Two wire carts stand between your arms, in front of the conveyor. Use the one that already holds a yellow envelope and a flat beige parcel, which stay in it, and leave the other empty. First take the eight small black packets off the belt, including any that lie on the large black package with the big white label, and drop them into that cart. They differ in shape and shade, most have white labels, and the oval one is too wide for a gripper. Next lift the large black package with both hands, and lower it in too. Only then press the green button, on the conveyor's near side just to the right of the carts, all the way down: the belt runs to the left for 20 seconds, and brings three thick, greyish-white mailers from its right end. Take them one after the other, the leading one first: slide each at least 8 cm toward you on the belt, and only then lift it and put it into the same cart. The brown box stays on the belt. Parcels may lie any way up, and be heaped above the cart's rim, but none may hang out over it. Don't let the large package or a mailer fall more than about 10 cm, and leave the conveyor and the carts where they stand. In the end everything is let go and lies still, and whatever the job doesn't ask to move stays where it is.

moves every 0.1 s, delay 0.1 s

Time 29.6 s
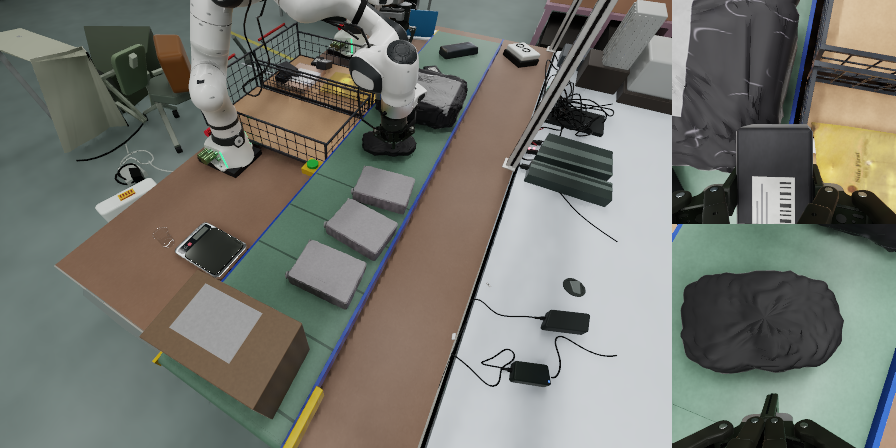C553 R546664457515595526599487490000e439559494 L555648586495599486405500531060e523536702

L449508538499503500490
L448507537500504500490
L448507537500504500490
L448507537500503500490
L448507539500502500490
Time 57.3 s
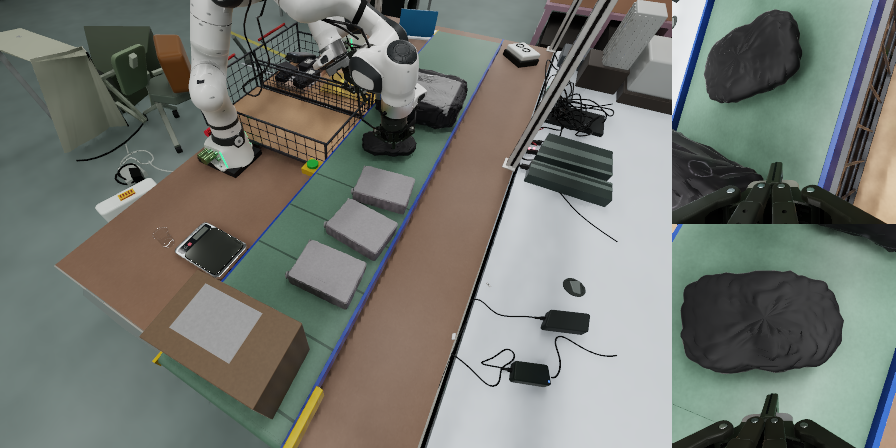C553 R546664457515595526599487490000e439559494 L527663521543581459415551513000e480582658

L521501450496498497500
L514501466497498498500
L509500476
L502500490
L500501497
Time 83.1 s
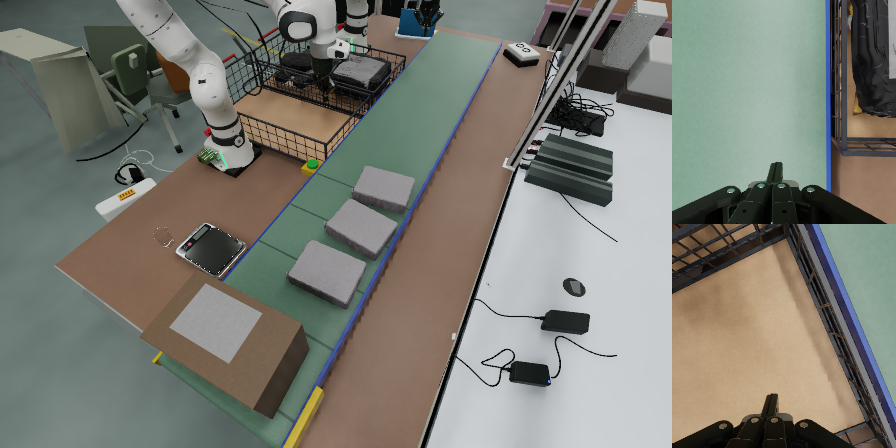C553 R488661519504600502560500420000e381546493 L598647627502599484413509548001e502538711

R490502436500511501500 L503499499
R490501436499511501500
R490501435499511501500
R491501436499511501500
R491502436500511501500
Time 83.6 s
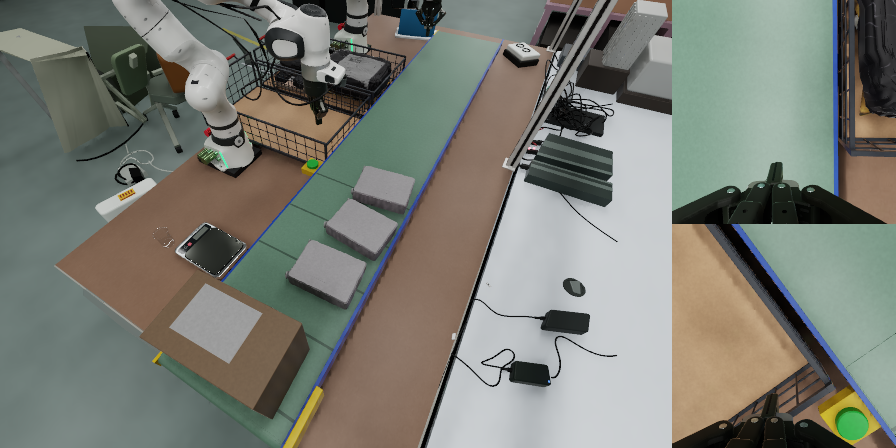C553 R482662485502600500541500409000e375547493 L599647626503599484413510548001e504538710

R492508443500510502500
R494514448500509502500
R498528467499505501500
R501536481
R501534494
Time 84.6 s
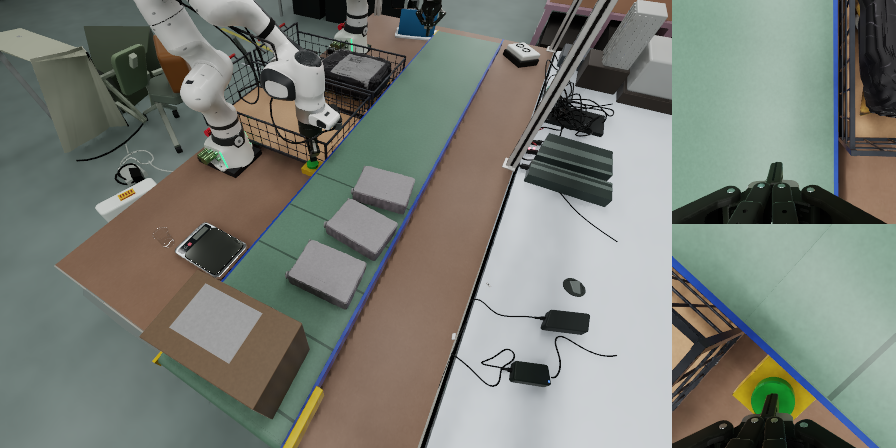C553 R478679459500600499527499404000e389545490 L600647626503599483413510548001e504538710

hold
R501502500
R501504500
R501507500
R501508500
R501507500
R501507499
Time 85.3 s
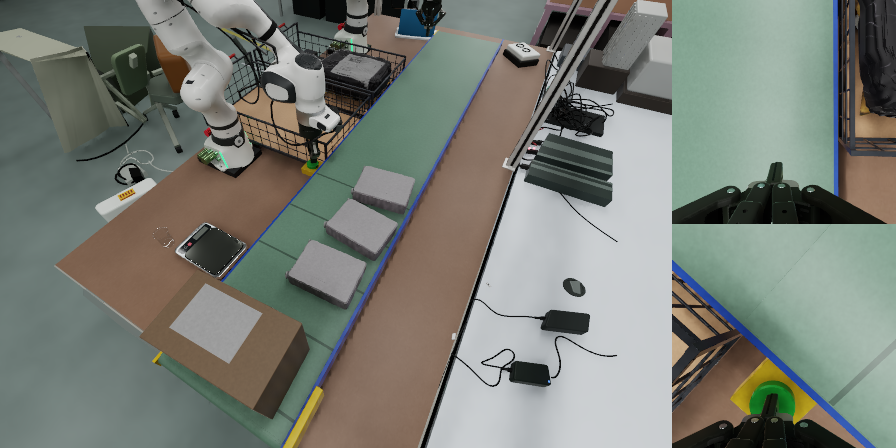C553 R478681459500600499527499404000e390545490 L599647626503599483413510548001e504538710

R501507500
R500509500
R500510500
R501508500
R500507500
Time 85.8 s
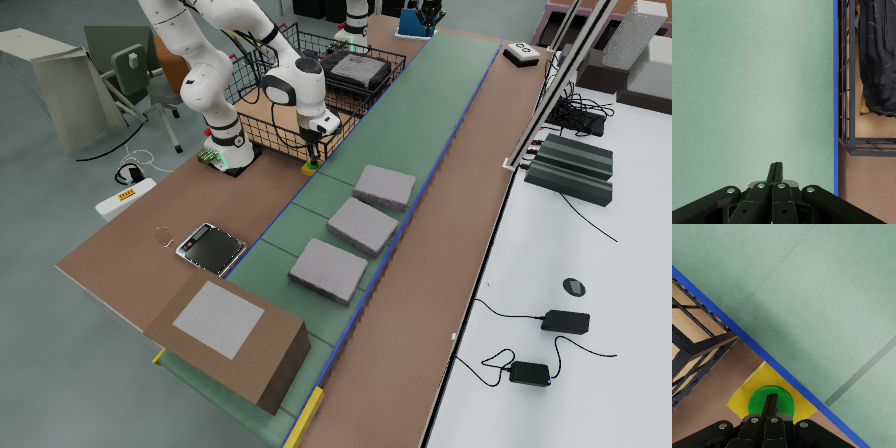C553 R478684459500600499527500404000e392545490 L599647626503599483413510548001e504538710

R500500500
hold
hold
hold
hold
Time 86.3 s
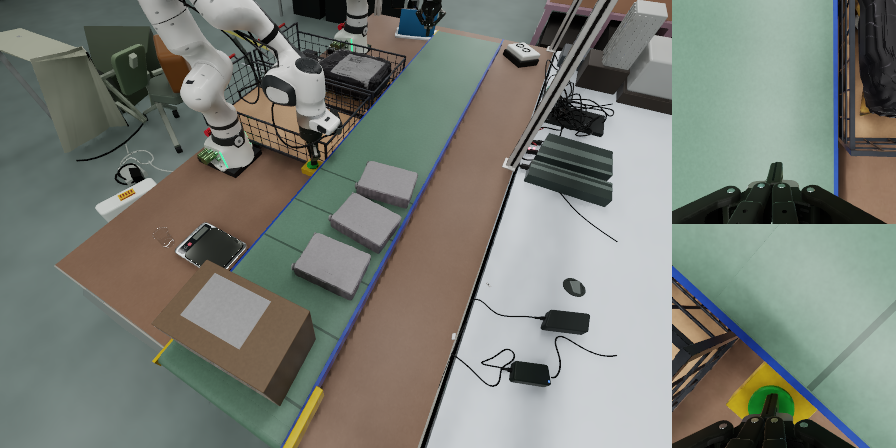C553 R478684459500600500527500404000e392545490 L599647626503599483413510548001e504538710

hold
R500490500
R500481500
R501462508500497500500
R500453516501494500500
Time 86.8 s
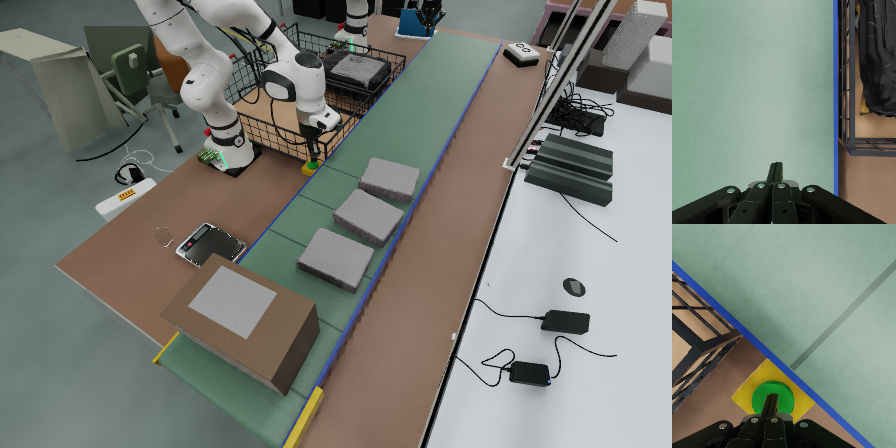C553 R478678459500600500528500404000e387546490 L599647626503599483413510548001e504538710

R499452535501486500500
R498458547500479500500
R499465551500478500500
R499468544500480500500
R500477529501487501500
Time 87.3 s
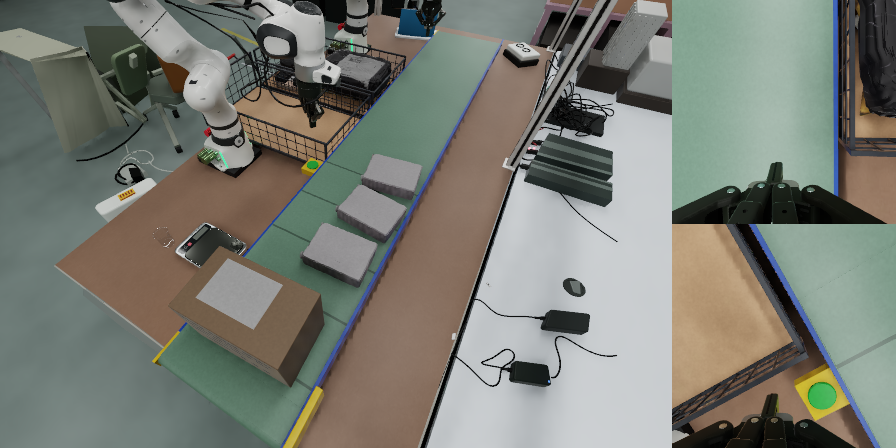C553 R478656479500600500557500418000e369549492 L599647626503599483413510548001e504538710

R501485521500492501500
R501494508500496500500
R500498503
hold
hold
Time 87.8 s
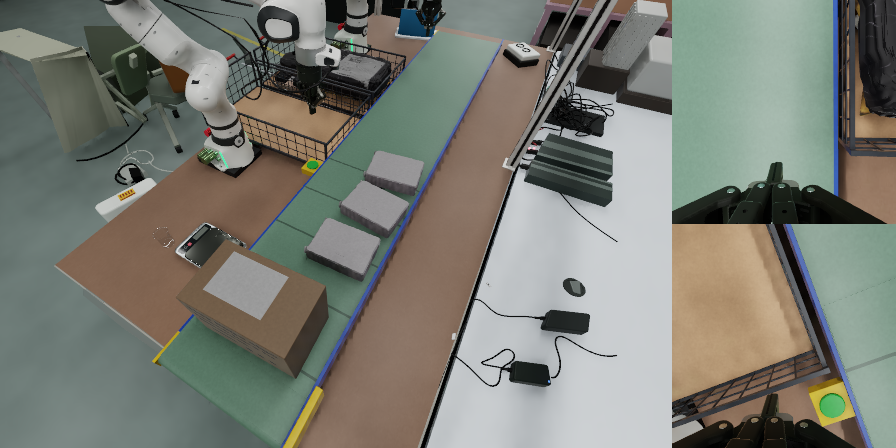C553 R478651486500600500565500424000e366550492 L599647626503599483413510548001e504538710

hold
hold
hold
hold
hold
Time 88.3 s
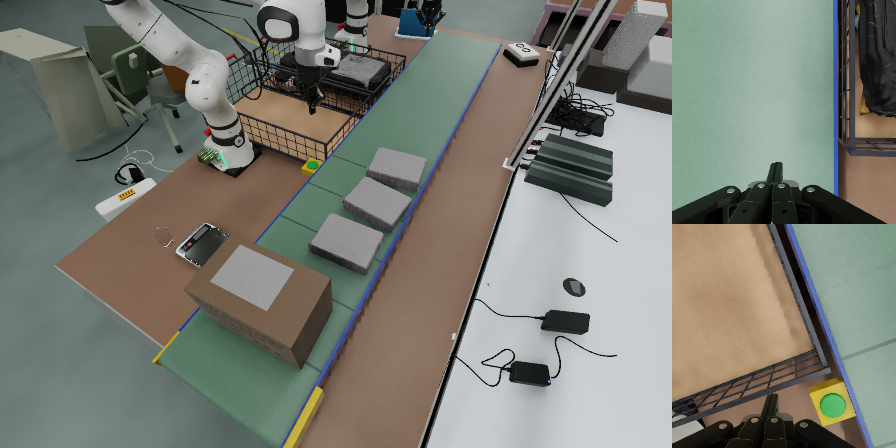C553 R478651486500600500565500424000e366550492 L599647626503599483413510548001e504538710

hold
hold
hold
hold
hold
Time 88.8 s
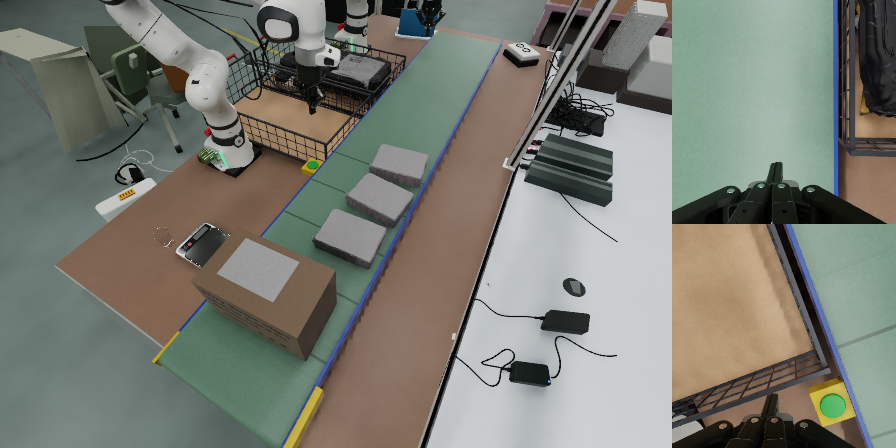C553 R478651486500600500565500424000e366550492 L599647626503599483413510548001e504538710

hold
hold
hold
hold
hold
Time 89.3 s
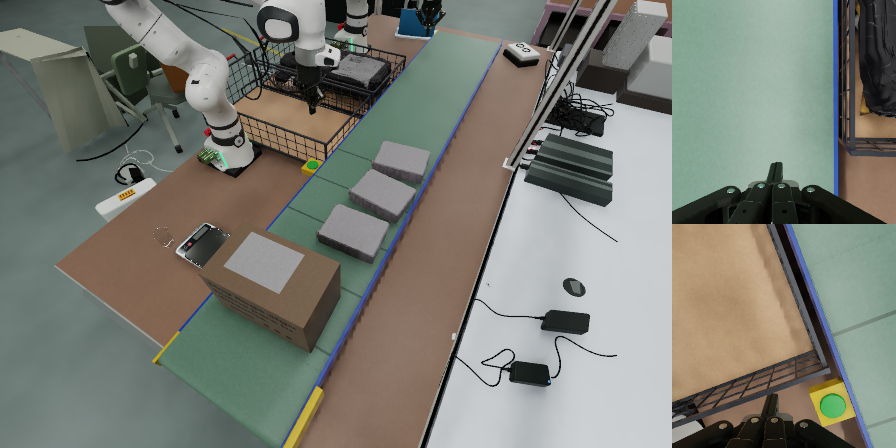C553 R478651486500600500565500424000e366550492 L599647626503599483413510548001e504538710

hold
hold
hold
hold
hold
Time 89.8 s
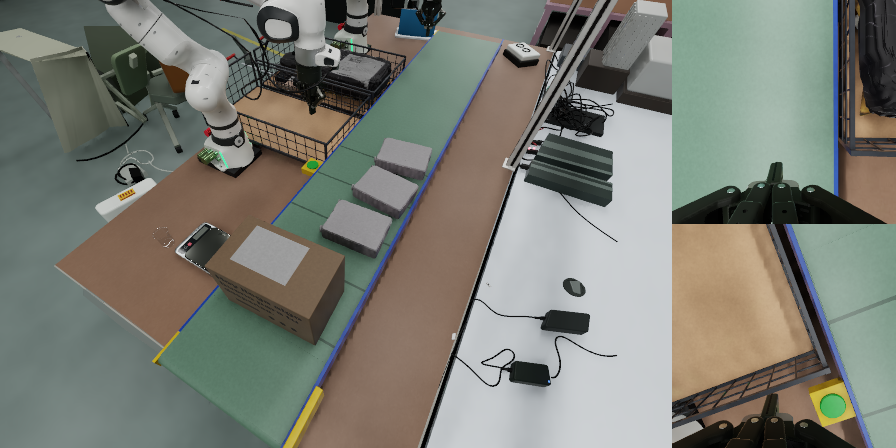C553 R478651486500600500565500424000e366550492 L599647626503599483413510548001e504538710

hold
hold
hold
hold
hold
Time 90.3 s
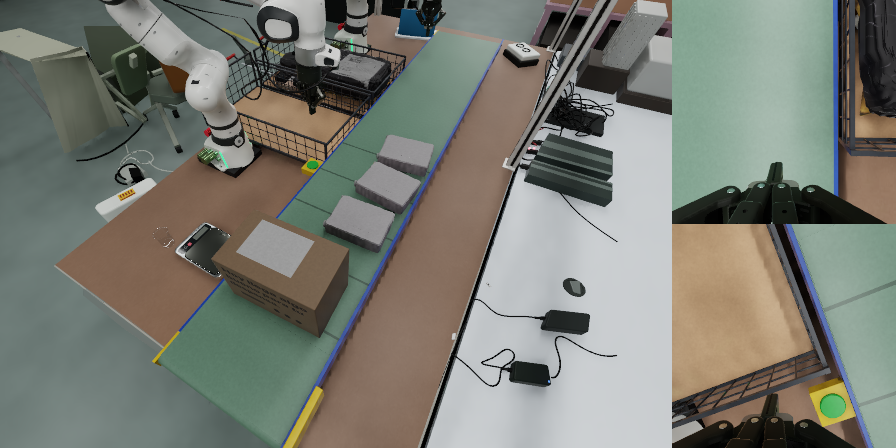C553 R478651486500600500565500424000e366550492 L599647626503599483413510548001e504538710

hold
hold
hold
hold
hold
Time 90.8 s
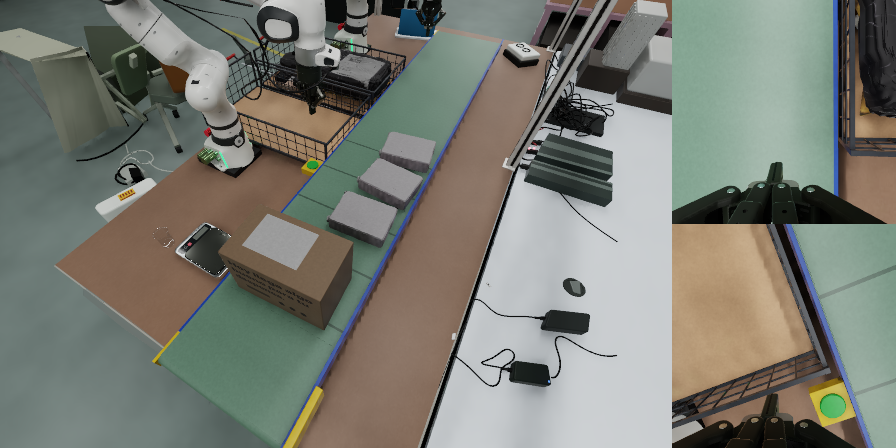C553 R478651486500600500565500424000e366550492 L599647626503599483413510548001e504538710

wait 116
R507499508501499499500 L504501497
R513498515501498497500 L508502493
R525497532502496494500 L517504486500499499500
R532497541503495493500 L523506482
R538496551504494492500 L530507476500498499500
R541496552504494491500 L534507473
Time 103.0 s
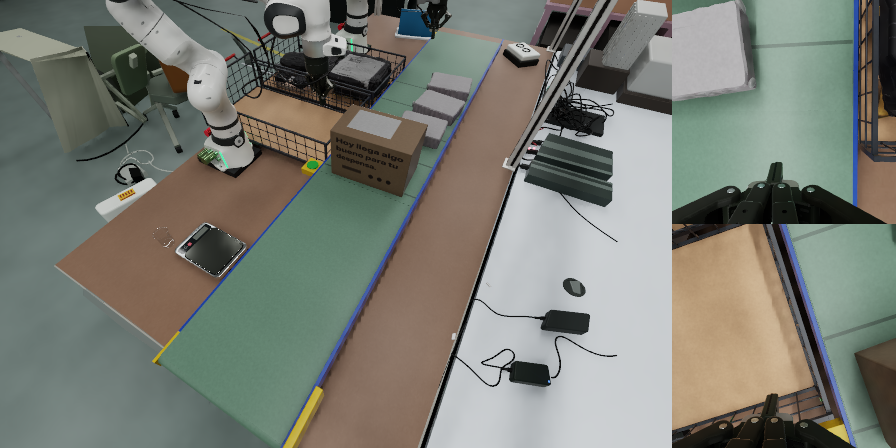C553 R489649501509599504570496429000e371549491 L606648621504598483412511547001e513537706

R543497554504493491500 L537508470500498499500
R543499553503493491500 L537509470500497499500
R545501552503493491500 L537508469500497498500
R545502552504494490500 L537508469501498498500
R545505551504493491500 L538508470501498498500
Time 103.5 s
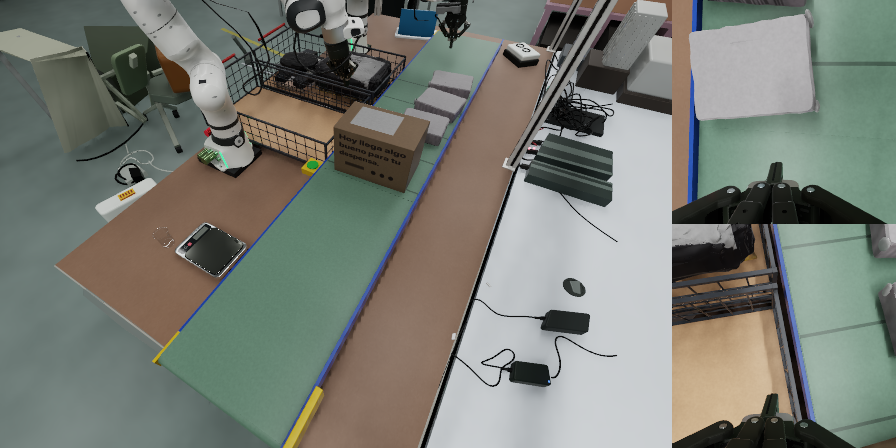C553 R511648529526596512577487438000e388545494 L625652606507598483411513543001e539538698

R546506551504493491500 L538508470500497499500
R546507551504493491500 L537508470500497499500
R546507551504493490500 L536508469501498499500
R545507550504493491500 L535508470501498498500
R546508551504493491500 L535508472500498498500
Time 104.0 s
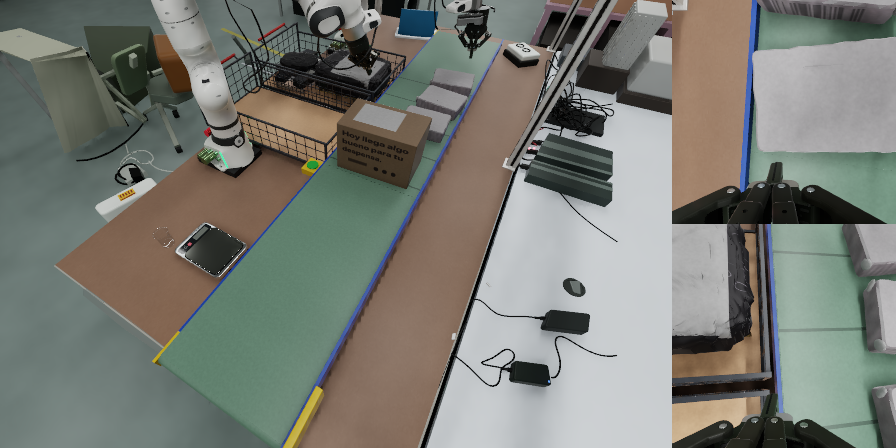C553 R534651555540589523582476448000e410547503 L643656591510598484410516540001e562548692

R547508551504493491500 L529507477500498499500
R547508552504493490500 L524506481
R547507552504493490500 L517503486501499499500
R547507551504493491500 L512502490
R547507551504493491500 L505502495
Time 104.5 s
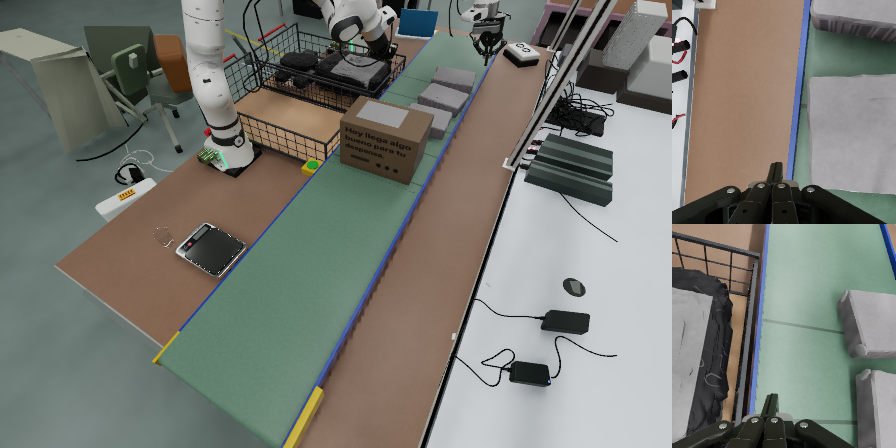C553 R558655582552579534583465457000e433557515 L656658582512598484409517538001e573558685

R547507551504493490500 L502502498
R547507552504493490500 L501502500
R547508552503493491500 L500502500
R544507547503494492500
R540506544503494492500e531552515
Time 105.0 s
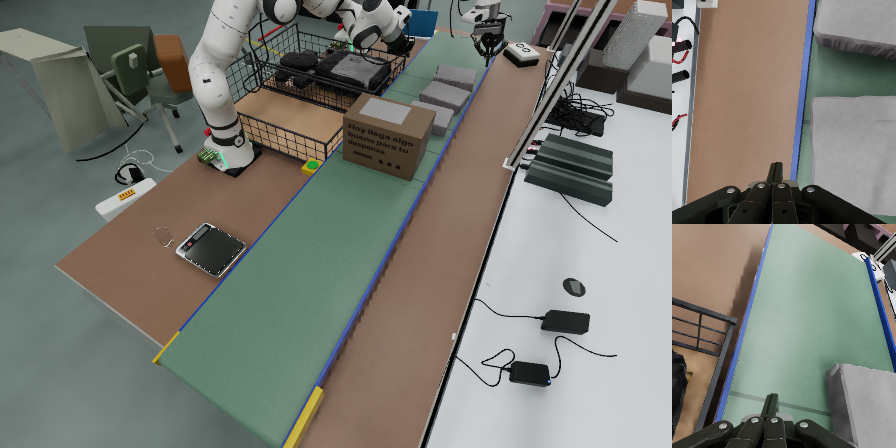C553 R581658608559567546581453465000e452577525 L656659581512598485409517538001e573559684

R528504532502495494500e522541509
R521503520502497496500
R508501509
R501500506
hold
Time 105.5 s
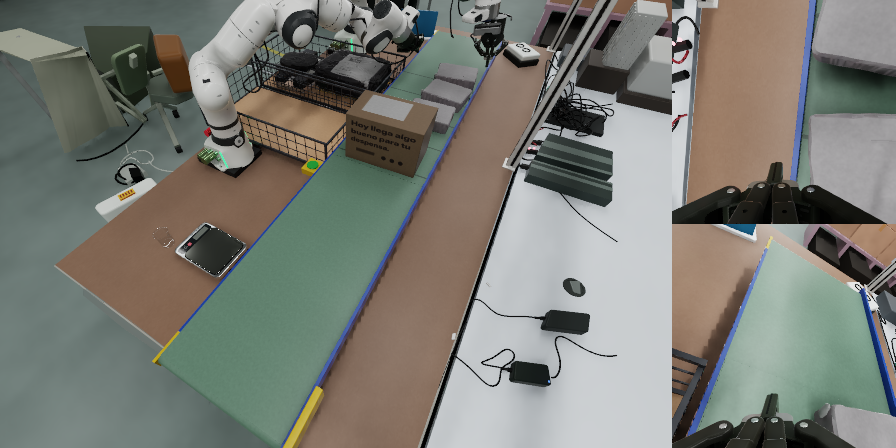C553 R592659620561560552579447468000e461593529 L657659581512598485409517537001e574559684

hold
hold
hold
hold
hold
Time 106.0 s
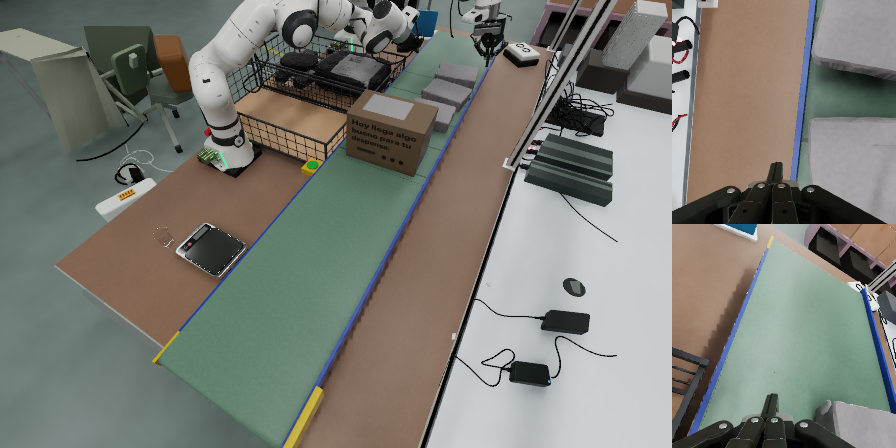C553 R591660620561560552579448468000e461593529 L657659581512598485409517537001e574559684

hold
R500507501 L500509500
R500514502 L500518501
R501522502 L500530500
R502523503 L500533500
R502522502 L498529501
R501520502 L496524503
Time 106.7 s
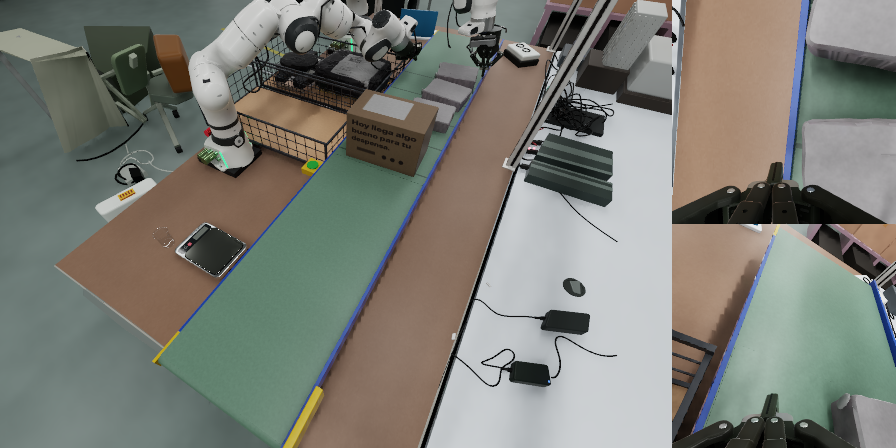C553 R591669621561561551579448468000e463598530 L656671581512598485409517538001e576562682

R501516501 L485511510
R501514501 L474503515
R501506501 L464499521
L463499522
R501498501 L466500521
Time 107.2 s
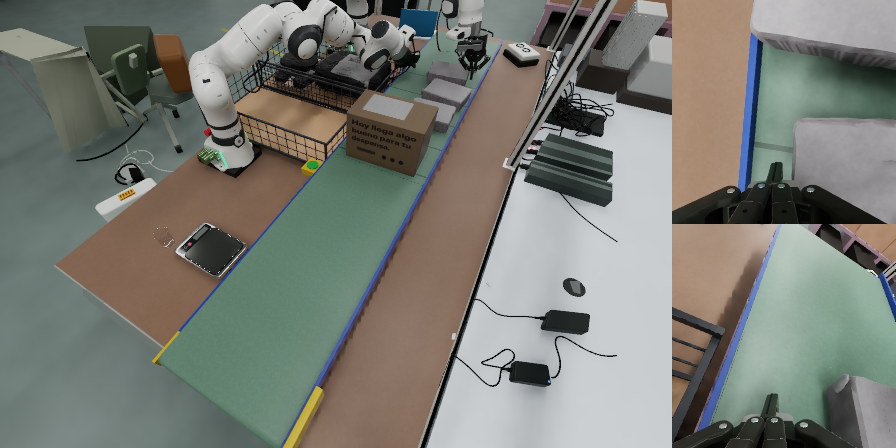C553 R591677621561561551579447468000e464602531 L646676588513598485409518538000e572557684

L466501521
L473500516
L481500511
L488500507
L488501507
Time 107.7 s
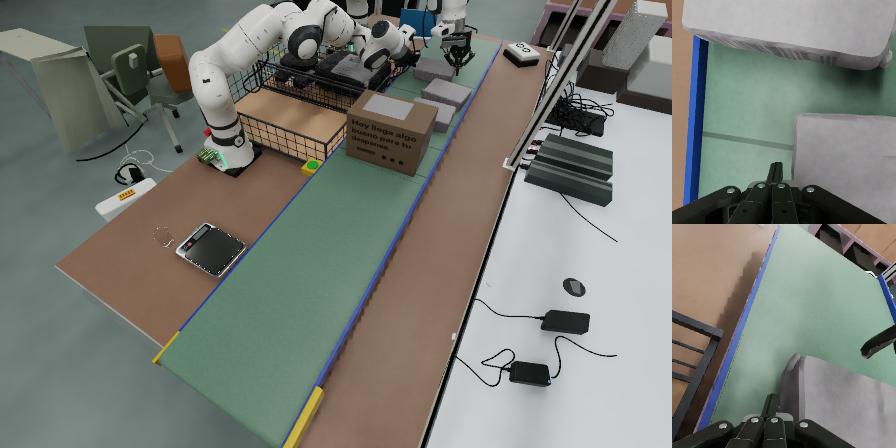C553 R591676621561560551579447468000e464602531 L633675595513598484409518538000e563550688

L488501507
L487501507
R502500497 L490501505
R503500496 L492501504
R504494494 L493497503
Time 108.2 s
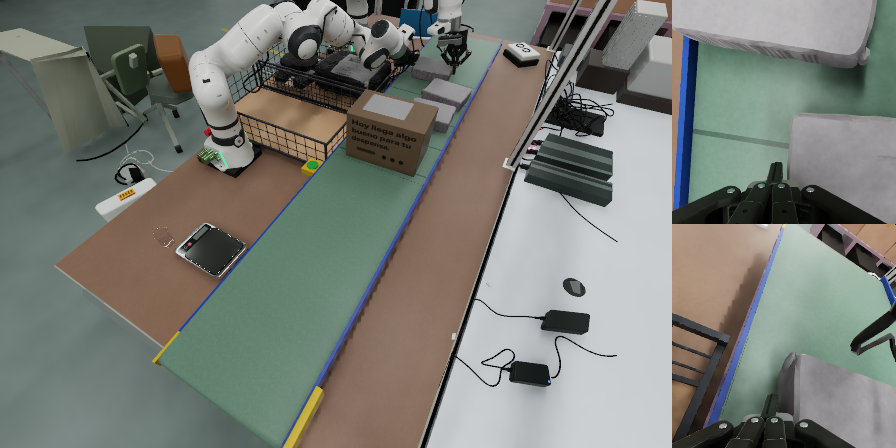C553 R590676622560560552579448468000e464602531 L630675597513598484409519538000e560548689

R504489494 L493492503
R504479494 L494482503
R504472494 L494476503
R504471494 L493475503
R504473494 L493477503
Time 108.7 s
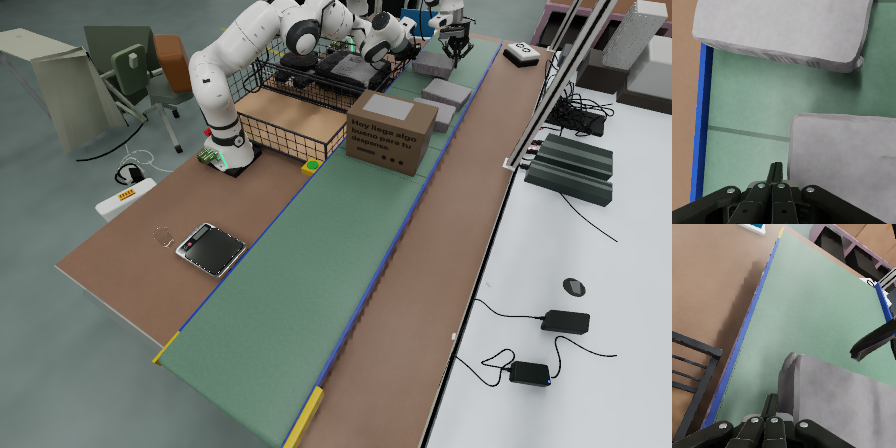C553 R590668622560560552580448469000e463598530 L630667597514598483409519537000e556545691

R504480494 L494484502
R504485494 L494489502
R504493494 L494497502
R505497494 L494500503
R505498494 L494502502
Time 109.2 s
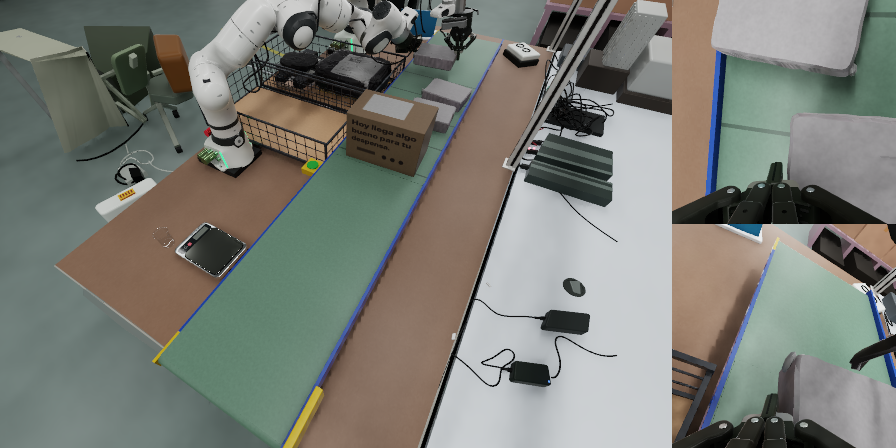C553 R590661623560561552580448469000e461593530 L630660597513598484409519537000e551542693

R505498494 L494502502
R505498494 L494502502
R505498494 L494502502
R505498494 L494502502
R505497494 L494502502
R497496493500499499500 L488500505501497502500
R488495492500496499500 L483499509501494502500
R473491491500490499500 L471495515501489501500
R464489490500487499500 L464493519501485500500
R456488488501484499500 L456493522501483500500
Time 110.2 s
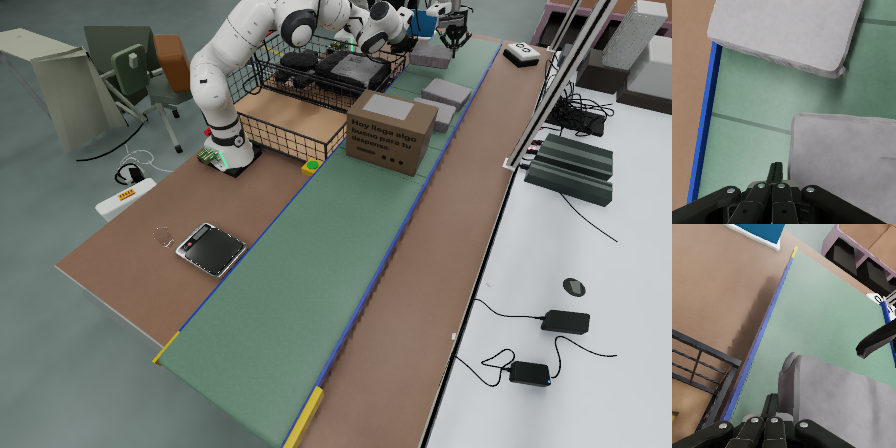C553 R582660622554561558583448478000e461588522 L624658601515598485405518526000e545540695

R454488487501482499500 L453493523500482501500
R454490487501481499500 L450495525500481502500
R456490488500482499500 L449495525501481501500
R457492489501482499500 L447497525501481501500
R458493489501482499500 L446498524501481501500
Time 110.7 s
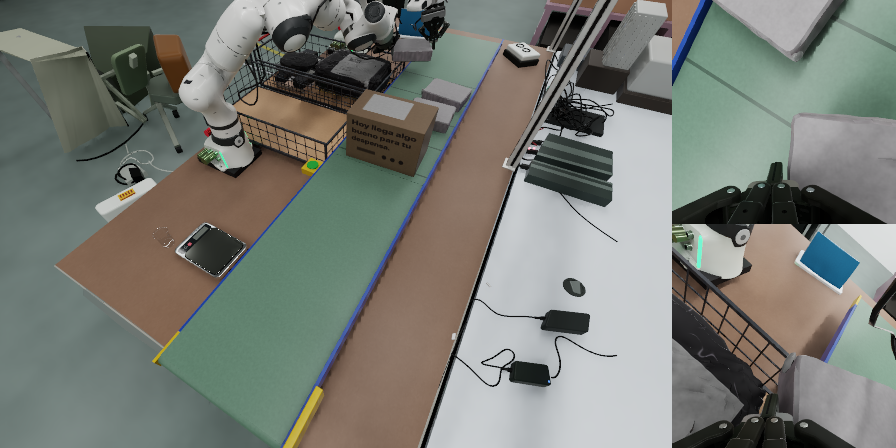C553 R555656618530561573585448508000e459578499 L603654613519598491402518492000e524536702

R460494490501482499500 L444499523500481501500
R461495491501482499500 L444499523501481501500
R462496493501482500500 L442500522500481501500
R463496493501482500500 L441500521500481501500
R465497494501483499500 L440500520500481501500
